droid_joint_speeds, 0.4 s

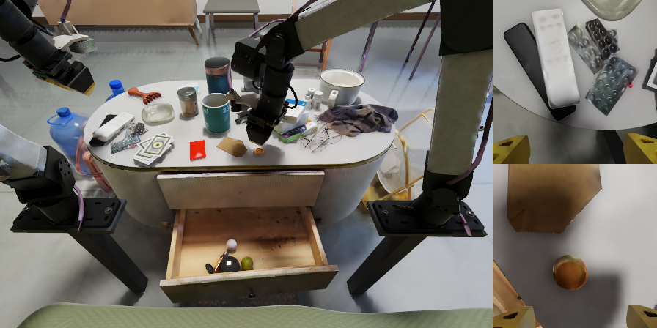R joints 59 111 81 -51 -1 -6, 205 -41 523, 8 15 -99, 91 -43 1, 51. L joints 13 69 63 -69 12 36, 238 400 635, 30 -15 -94, -42 -91 1, 55. Camera -276 -8 900, 71 1 -71, 1 -100 0

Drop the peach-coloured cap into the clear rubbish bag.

[0.00, 0.01, 0.00, 0.01, 0.00, 0.00, 0.47, 0.00, 0.00, 0.00, 0.00, 0.00, 0.00, 0.41]
